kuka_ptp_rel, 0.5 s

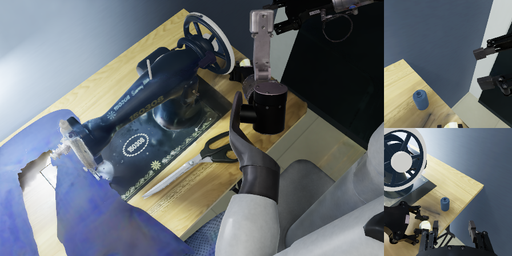R joints -12 30 -4 -121 15 38 28, 419 -118 113, 65 60 -47, 68 -73 1, 51. L joints -14 29 54 -110 -41 38 20, 404 -32 26, 62 -52 -59, -64 -77 1, 27. Camera 93 433 783, 33 -31 -89, -69 -73 0

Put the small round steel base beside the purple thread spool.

R: GRIP(52.2)
L: PTP_REL {A1 -0.22, A2 0.03, A3 0.19, A4 1.09, A5 0.27, A6 -0.85, A7 -0.69}
L: GRIP(15.8)
